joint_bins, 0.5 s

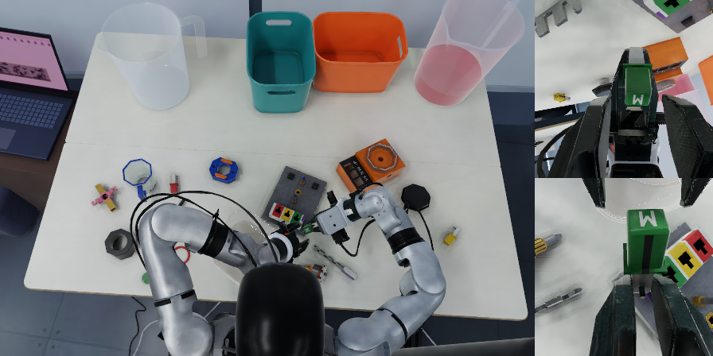R joints -61 -59 55 20 26 -24 75, 275 -84 80, -15 70 -70, 83 47 30, 11. L joints -111 42 -104 -37 74 -12 -46, 243 -56 121, 54 -54 -65, 83 47 29, 32. Camera -16 21 990, 41 1 -91, 5 -100 1

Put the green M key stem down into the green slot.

128 128 128 128 128 128 128 0 134 118 126 143 133 129 132 103
